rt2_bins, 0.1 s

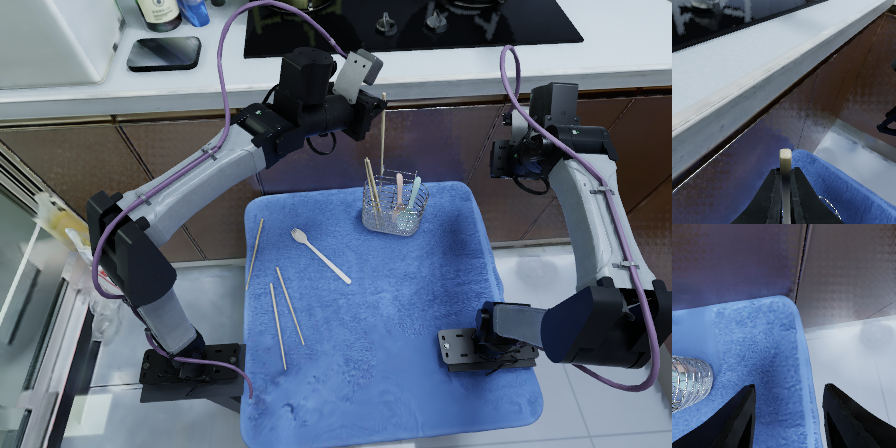R 298 -350 254, 58 -8 -81, -13 -99 0, 35. L 353 -94 372, 51 -80 -32, -81 -57 14, 4. Camera -186 10 840, 53 -2 -85, -6 -100 -1

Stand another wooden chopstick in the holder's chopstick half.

0 128 128 128 128 128 128 155 128 128 127 128 128 128 255
